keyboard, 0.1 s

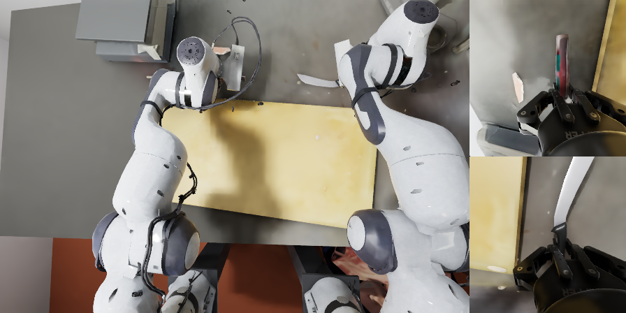R 339 799 333, -1 100 0, -11 0 99, 24. L -151 795 363, 3 97 23, -12 23 -97, 26. Camera 833, -11 99 6, 99 11 0

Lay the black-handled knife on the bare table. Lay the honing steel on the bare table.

R> f5 x24 L> f5 x26
